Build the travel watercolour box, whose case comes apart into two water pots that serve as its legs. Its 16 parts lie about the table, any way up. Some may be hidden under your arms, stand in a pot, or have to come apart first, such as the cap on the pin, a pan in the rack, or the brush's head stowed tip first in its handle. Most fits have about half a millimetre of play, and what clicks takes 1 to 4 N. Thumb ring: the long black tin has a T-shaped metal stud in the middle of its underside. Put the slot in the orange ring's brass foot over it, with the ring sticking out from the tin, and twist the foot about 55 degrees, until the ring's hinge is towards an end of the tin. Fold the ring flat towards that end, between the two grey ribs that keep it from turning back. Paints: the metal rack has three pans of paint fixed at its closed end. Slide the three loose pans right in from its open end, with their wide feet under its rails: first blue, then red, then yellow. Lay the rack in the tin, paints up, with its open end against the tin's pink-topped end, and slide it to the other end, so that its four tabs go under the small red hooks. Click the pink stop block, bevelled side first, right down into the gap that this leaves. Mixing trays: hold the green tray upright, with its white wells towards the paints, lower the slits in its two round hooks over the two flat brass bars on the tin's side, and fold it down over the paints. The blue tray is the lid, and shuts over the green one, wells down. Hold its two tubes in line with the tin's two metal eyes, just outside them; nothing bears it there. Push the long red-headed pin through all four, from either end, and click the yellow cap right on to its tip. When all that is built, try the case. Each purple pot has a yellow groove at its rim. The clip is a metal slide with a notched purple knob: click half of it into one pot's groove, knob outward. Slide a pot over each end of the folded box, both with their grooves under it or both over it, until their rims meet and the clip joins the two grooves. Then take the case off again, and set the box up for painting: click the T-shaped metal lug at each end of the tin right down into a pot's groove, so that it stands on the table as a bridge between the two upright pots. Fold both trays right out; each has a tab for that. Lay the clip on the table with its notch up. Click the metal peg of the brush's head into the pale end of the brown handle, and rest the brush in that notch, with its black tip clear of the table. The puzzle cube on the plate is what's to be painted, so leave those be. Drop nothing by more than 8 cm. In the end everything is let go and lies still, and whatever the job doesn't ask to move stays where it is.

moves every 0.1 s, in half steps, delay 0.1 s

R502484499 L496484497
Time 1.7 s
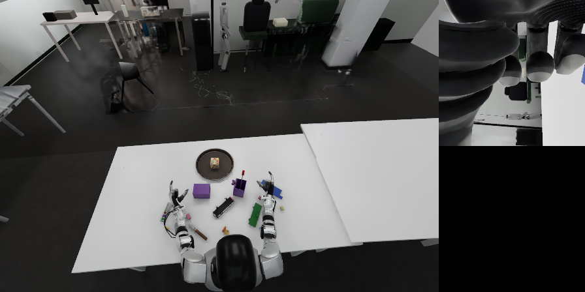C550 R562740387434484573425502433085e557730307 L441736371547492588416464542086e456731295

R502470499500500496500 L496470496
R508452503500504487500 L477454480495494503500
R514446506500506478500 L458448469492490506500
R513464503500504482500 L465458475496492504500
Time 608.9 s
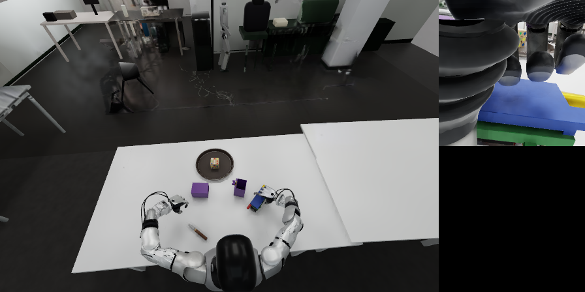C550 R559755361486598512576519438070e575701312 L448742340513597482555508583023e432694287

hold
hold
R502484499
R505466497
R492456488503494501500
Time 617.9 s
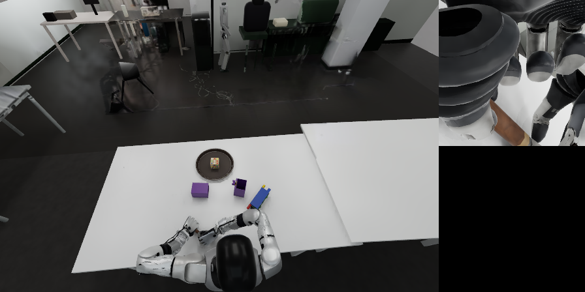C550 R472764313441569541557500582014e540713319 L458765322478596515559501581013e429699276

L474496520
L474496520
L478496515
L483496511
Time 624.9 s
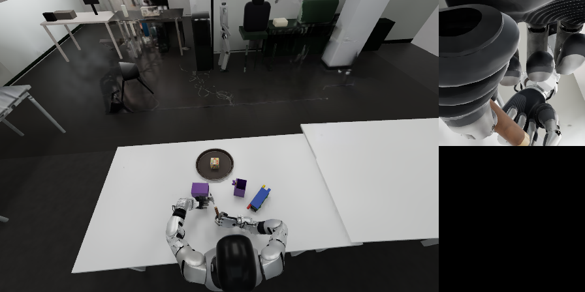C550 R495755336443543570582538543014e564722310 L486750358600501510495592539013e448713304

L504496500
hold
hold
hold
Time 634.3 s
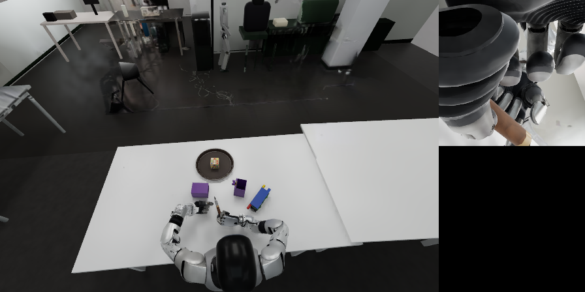C550 R499756338444542571582537543014e566721310 L485751351600500509496591542024e442715297

R564484475496508497490 L449490492506510517500
R565480468496510497490 L455488491507514519500
R565480465494512496490 L460486491508516521500
R566480467494512496490 L464486491508516521500
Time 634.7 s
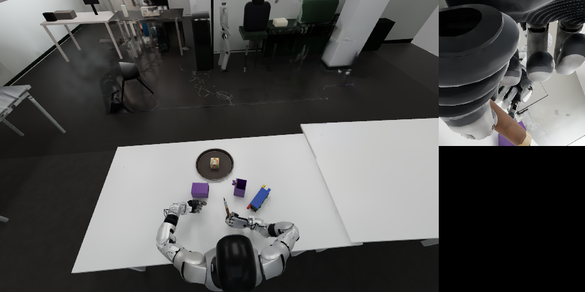C550 R512753334450545574586536536014e576716305 L476748350600509504490588546024e439710296

R570480470493514495490 L469486491509516522500
R571482472493516495490 L471486492509516522500
R548486476496512496490 L479492495506512517500
R548488480494512496490 L482492495506512517540
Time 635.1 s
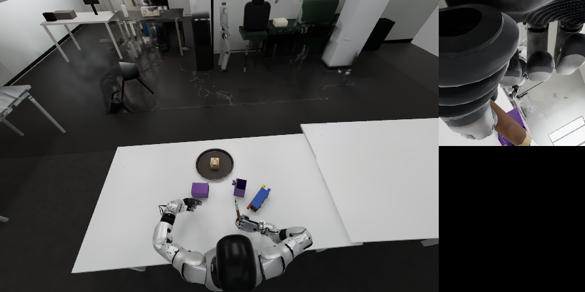C550 R525750330459550577591533527014e585709299 L470745349598521496484583553024e437705296

R561488483492516493490 L483490497507514519540
R577488484491520491490 L479486497509514522536
R552492488491514495490 L485492496506510517522
R554496496491516495490 L485492496506510517510
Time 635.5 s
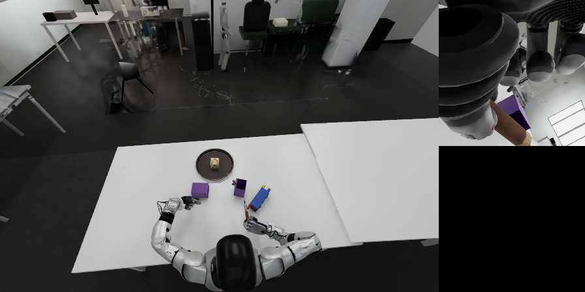C550 R536748328469553579594528518014e589702292 L467742349594532490480579558076e436702296

R565496501489520492490 L486490498508514521500
R582496504488526490490 L482486500510516524500
R555498502490518494490 L487494500504510518500
R554500509490520494490 L488496499504510518500
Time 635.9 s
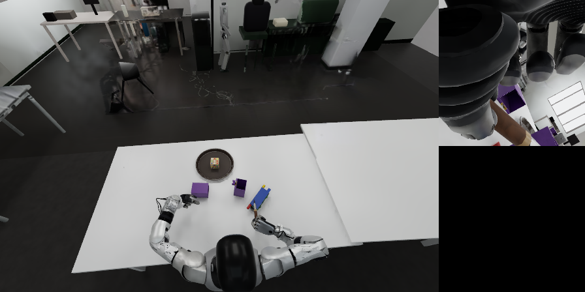C550 R547746328480558579597524507014e591696287 L465740349589543484476573564080e436699296

R564502517491522491490 L487492502508512521500
R583502524489528487490 L487488502510514524500
R560504517492520493490 L489494501506510517500
R554506523492520493490 L488494504509512522500
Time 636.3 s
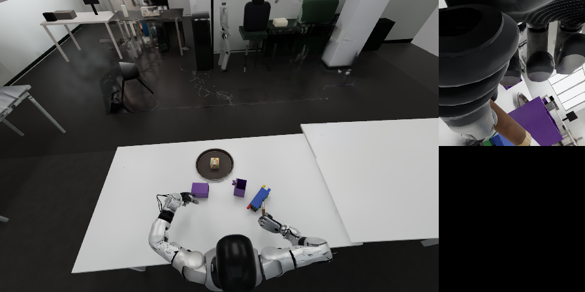C550 R557746331493563578598519494014e591692284 L464738350583553481473567569080e436697296

R555508531494520492490 L486490507512516530500
R567508536493524490490 L486488512515520535500
R572508538495526489490 L485492514514520538500
R570512546493526490490 L487496515514518533500
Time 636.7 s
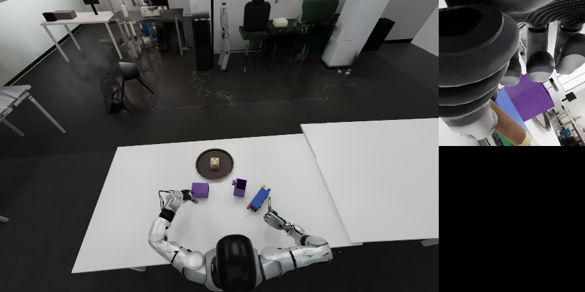C550 R566748335504566575598513484014e591692285 L462735351571567477471557577080e436694297

R569518553493524490490 L492500515512516528500
R570520557492526488490 L495502513510514524500
R560514544496522491490 L496500511507510519500
R556518546498520492490 L497502513508512521500
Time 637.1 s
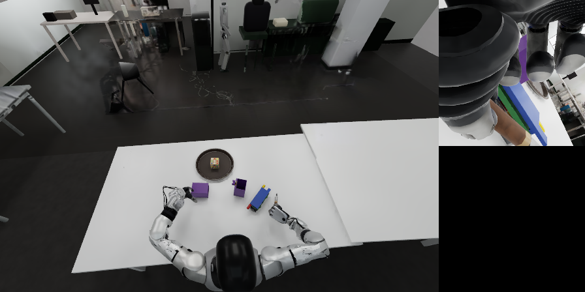C550 R576752343516569571596507472014e591694288 L461735354557578476471547583080e438692298

R555524553498520492490 L497504517510516524500
R553524554498520492490 L498502519510516524500
R547526541499518494490 L498504523512518528500
R540528531500514496490e490540516 L500506527516520532500
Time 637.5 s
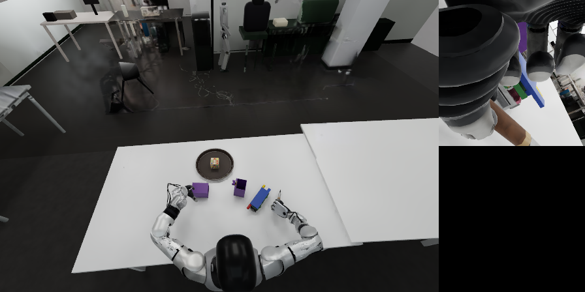C550 R581757352524570568594502465014e589700294 L462735356545586475474539588080e439692300

R532526520501510497490e493536508 L501508533518520536500
R523514515504508496490 L500508536519520538500
R515506513504504496490 L503510537517522539500
R514510506 L500510536520520539500
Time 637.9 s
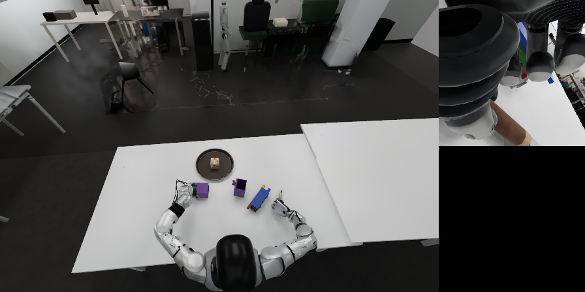C550 R584763354526571566592502461014e587706296 L464737361524595479480526594080e442692304

R515504504 L504510536520520539500
R516502501 L507510537520522539500
R514502497499506498517 L512512539519522538500
R514502497499506498517 L511514541520522539500
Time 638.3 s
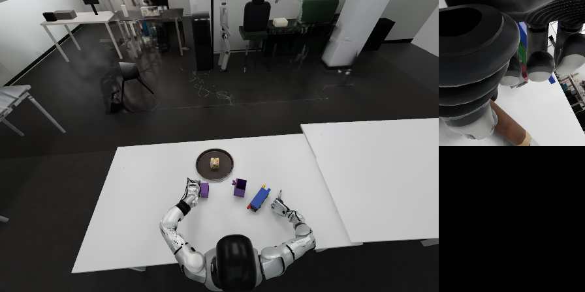C550 R584763355526569567593502463014e586707297 L466739366501599486491514599080e447693308

R514502497499506498511 L511514537519518533500
R513498500 L507512532515512526500
R512498501 L504510527512508521500
R509498500 L503510523511506517500
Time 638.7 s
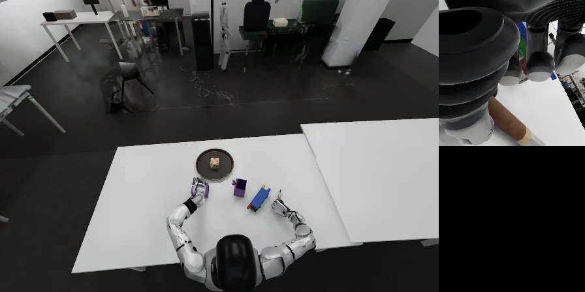C550 R585764355527570566592501461024e586707297 L470743371483598495501505600080e452695312

R507498501 L499510516508504512500
R504498500 L495512513506502508500
L495512512506502508500
L497512513506502508500
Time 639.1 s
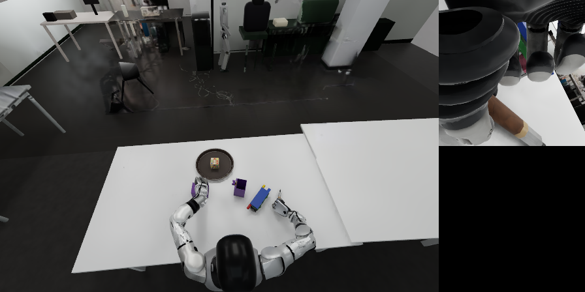C550 R586764355529569566592500460024e586707297 L471745373478598499503502600080e455697313

L496512511504502507500
L495506509503502505500
L495502507
L496498504
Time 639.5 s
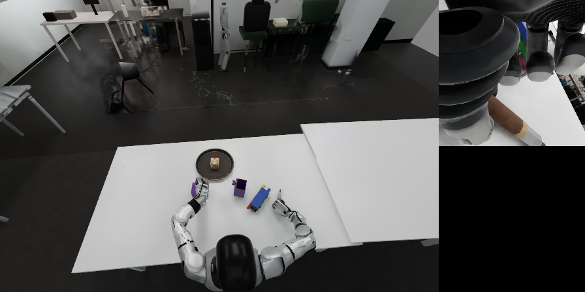C550 R586764355529569566592500460024e586707297 L471747374476597500505501600080e456698313

L494498505
L496498504
L496498504
L496498504
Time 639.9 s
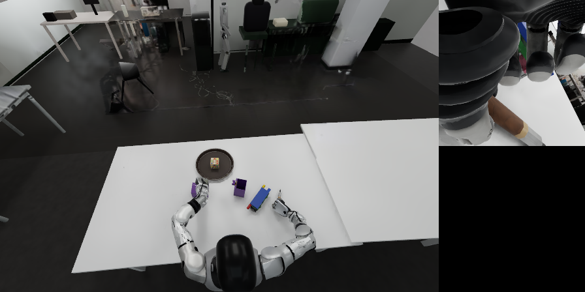C550 R586764355528569566592501460024e586707297 L471747374476597500505501600080e456698313

L496498502
hold
hold
hold
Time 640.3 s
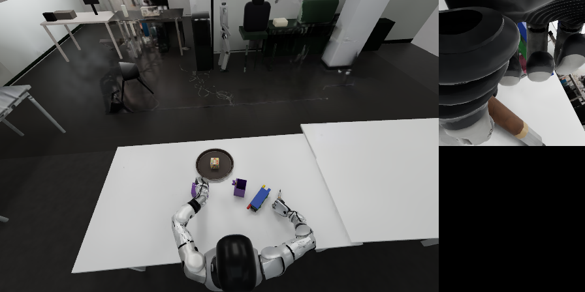C550 R586764355528569566592501460024e586707296 L471747375475597501505500600080e457698313

R496486493 L498508501
R493472486 L496516502
R485460483 L494522501
R473460482500498500500 L494522501
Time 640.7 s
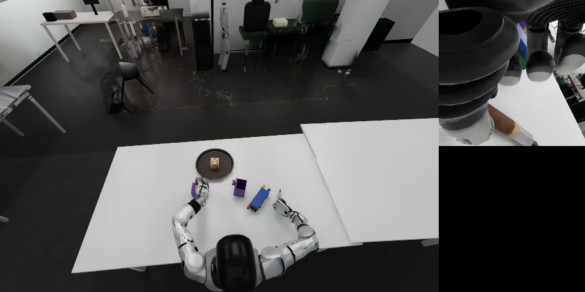C550 R587760353530569566591501458024e588703294 L470749375475597501505500600080e457699313

R461452479501500502540 L494520501
R447446479503502505540 L495516503
R449454483501502506532 L496512502
R437462486502502508518 L498506501
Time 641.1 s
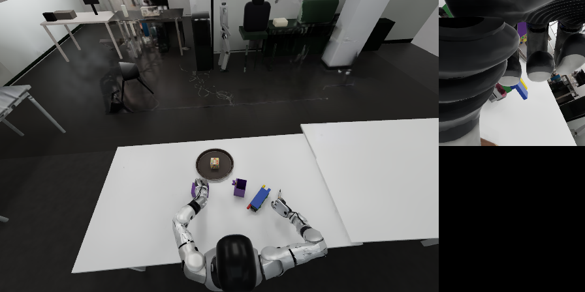C550 R582751349531569565589502455065e591695289 L469752375475597501505500600080e457701313

R428460489504506507508
R418456487506506508500
R436464492508504507500
R433476495508506507500
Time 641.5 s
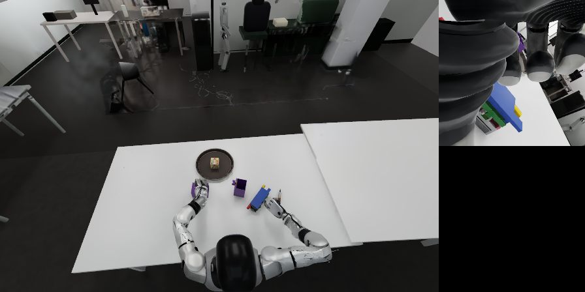C550 R572744347532570564586506450077e591691285 L469753375475597501505500600080e457702313

R424482500509510509500
R410484498511514513500
R437488498507508510500
R447504506508508507500
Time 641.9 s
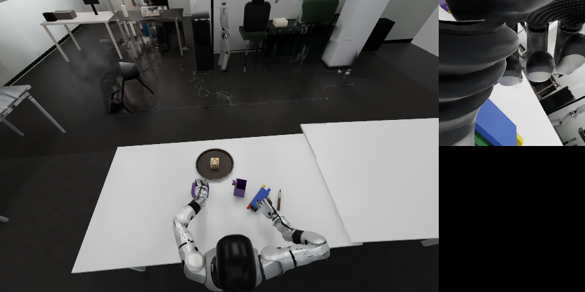C550 R560742346533569564582513444077e591693288 L469753375475597501505500600080e457702313

R453524514505510506500
R450528516508510507500
R475514512508508503500
R487512515507504501500
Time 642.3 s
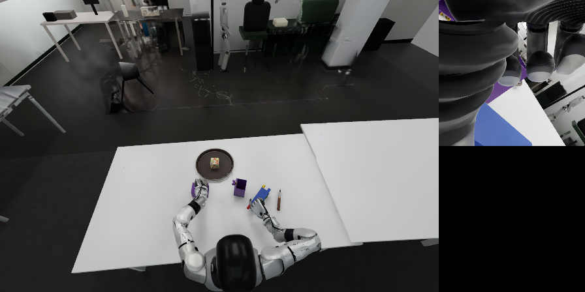C550 R552746348534570563577517439077e588701295 L469753375475597501505500600080e457702313

R495516516
R493520517
R495514512
R495504507 L500500500500498500460
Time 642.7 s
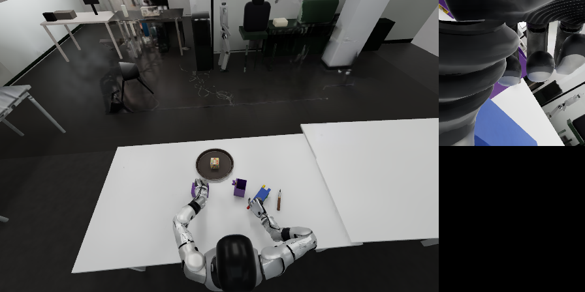C550 R551750351535568564577518438077e587705297 L469753375475597501505500600080e457702313

R495498503 L500500500500498500460
R492496502 L500500500500498500460
R492496502 L500500500500500500460
R492496502 L500500500500500500460
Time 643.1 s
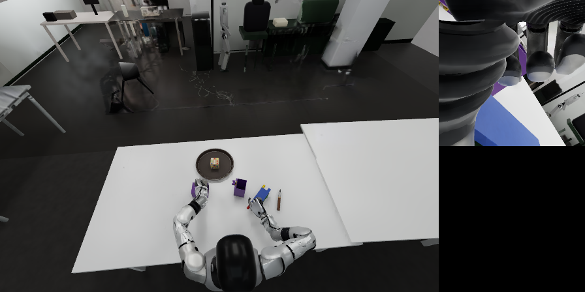C550 R552751351536568564576518438077e586706297 L469753375475597501505500600069e457702313

R492496502 L500494500
R494496501 L500488500
R496498500 L500486500
L501480502
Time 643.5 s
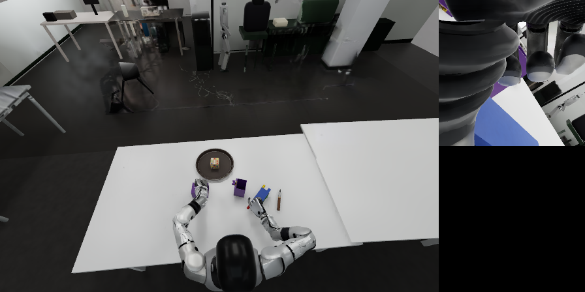C550 R551750351535568564576519438077e586706298 L469752374475597500505501600069e457702313

L499478503
L499478503
L501486502
L501490502
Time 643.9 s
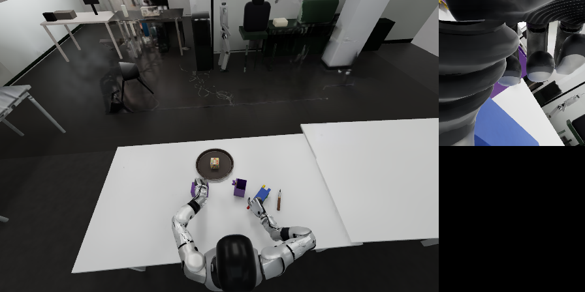C550 R551750351535568564576519438077e586706298 L469750374475597500505501600069e456700313

L501492502
L501492502
L500492504
L500492504
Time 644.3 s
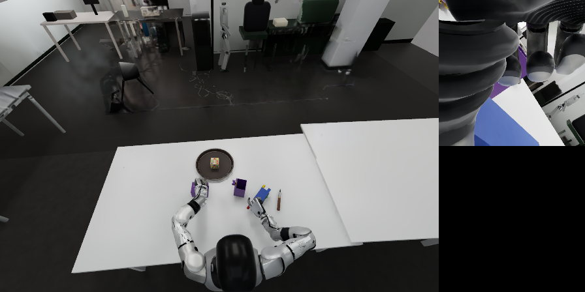C550 R551750351535568564576519438077e586706298 L469750374475597500505501600069e456700313

L501494502
hold
hold
hold
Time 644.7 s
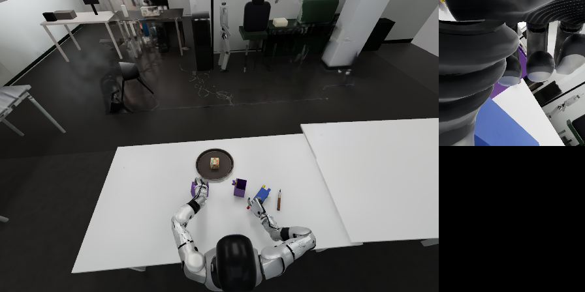C550 R551750351535568564576519438077e586706298 L469749375475597501505500600069e456699313

hold
R503506505 L501484497501498497490
R506512513501500502500 L502470495502498495490
R512518516 L508466485505496484490
R515522517 L516470474507494474490
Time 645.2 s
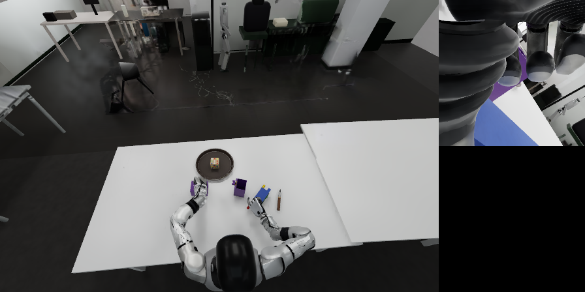C550 R550751352533568566577520440077e586707298 L469745374476597502503499600069e454698312

R514520515 L525474465511490463490
R514520515 L530478461511490459490
R512514510 L531480460512490456490
R510508506 L531480463514490457490
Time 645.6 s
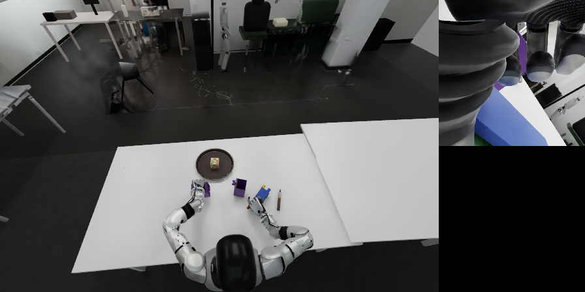C550 R551754355533568566577521440077e585708299 L471741368496600506495494600069e447698308

R508504503 L531482464514490457490
R507502501 L531480464516490456490
R505502502497504499460 L530482465516490456490
R505502502497502499460 L526480467516490456490
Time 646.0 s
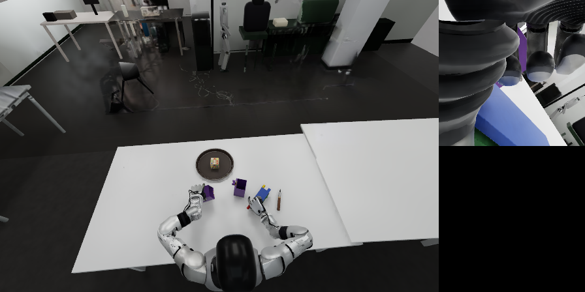C550 R552755355533568565577520440068e585709299 L475740361521597513485490598069e442703302

R505502502500502500460 L525480470517490458490
R504506498497502499460 L524482468517490458490
R504504498497502499460 L524484468519488457490
R501506497497502499460 L526484467519488457490
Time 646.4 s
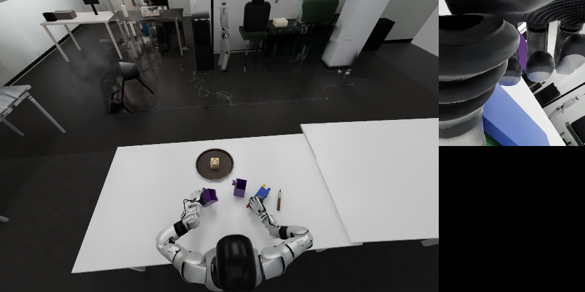C550 R552754355533568566577521439055e585709299 L478740355542588523474488596069e439712295

R502504499 L524484468519488457490
R502504499 L522486467519488457490
R501504497 L523490466519490457490
R501504497 L525490465519490457490
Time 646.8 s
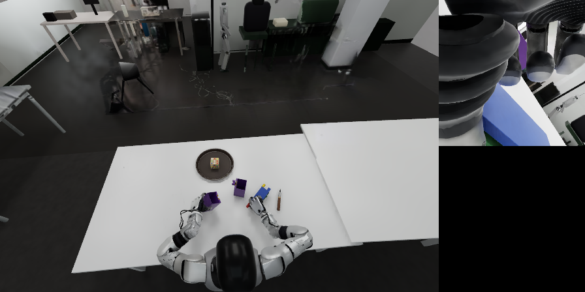C550 R552754355534568565576521439055e585709299 L481740348560573534462489592069e440723285

R501496497 L524494463519490457490
R501488497 L524496463519490457490
R501480497 L524498463519490457490
R497472499 L526500463521488456490
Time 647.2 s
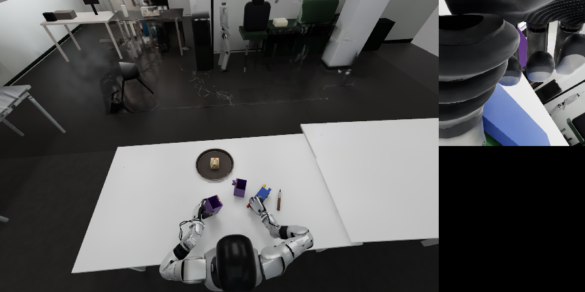C550 R553754355535569563576518437055e585708299 L484742342572553544452493587069e443731273

R495474503505496502490 L524510463518490460490
R493476508509496505490 L523514466516492465490
R492476511509496505490 L519508475513496476490
R492476511509496505490 L517510480509498482490
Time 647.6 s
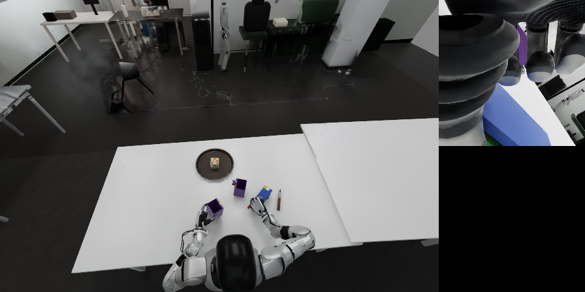C550 R554754354536571561576516437055e586706298 L486745337578533554444497583069e447734262

R492478511511498504490 L514514484505500487490
R492478511511498504490 L513520482501500488490
R494478510511498504490 L513516485501502493490
R495482507508498503490 L512514488502502495490
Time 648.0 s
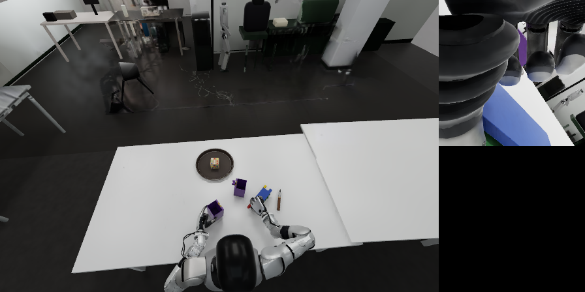C550 R553753354535570562576517437055e586706298 L487748336578527556442497582069e449735259

R496486506505498502490 L512514488502502495490
R497494504 L513514489499502494490
R499498503 L512516488499502494490
L512510488
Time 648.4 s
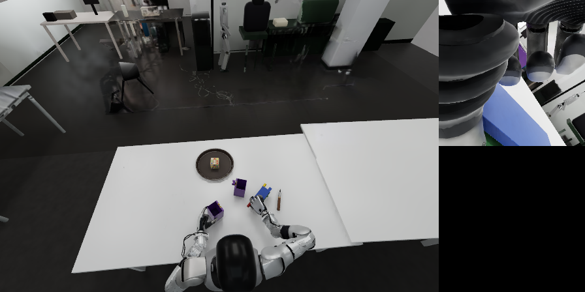C550 R553751355534569564576520438055e586706298 L487750336578527556442497582069e450735259

L513502489
L513502487
L513502487
L512502488
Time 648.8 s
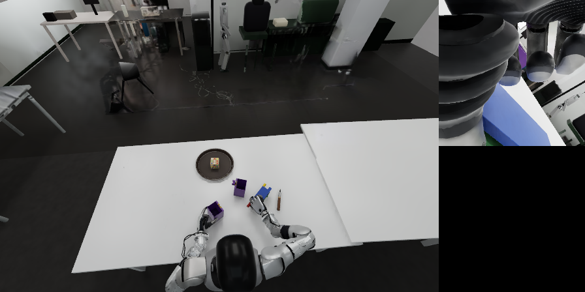C550 R553751355534569564576520438055e586706298 L487751336578526556442497582069e450736259

L512502488
L511500490
L507500492
L504500496
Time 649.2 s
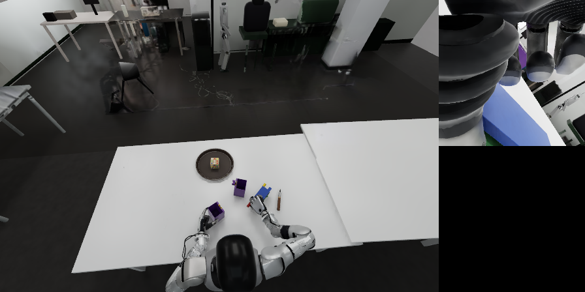C550 R553751355534569564576520438055e586706298 L488751335579525556443498582069e450736258

hold
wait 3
R497480499
R495458498499500503490
R478434491490502512490
